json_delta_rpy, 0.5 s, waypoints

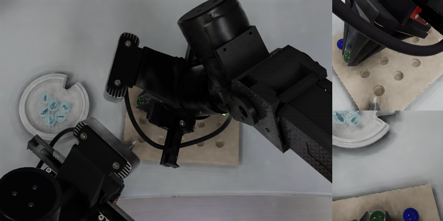R 385 32 21, 16 62 -77, 97 -25 0, 13. L 323 58 16, 65 -59 -47, -67 -74 -1, 0. Camera 162 6 691, 30 0 -95, -3 -100 -1

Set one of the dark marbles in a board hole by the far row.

{"right": {"position": {"x": -0.2, "y": 0.4, "z": -0.3}, "rotation": {"roll": 0.2, "pitch": -0.1, "yaw": 0.3}, "grip": 0.30}, "left": {"position": {"x": -1.9, "y": 1.0, "z": -3.6}, "rotation": {"roll": 0.7, "pitch": 1.0, "yaw": 0.0}}}
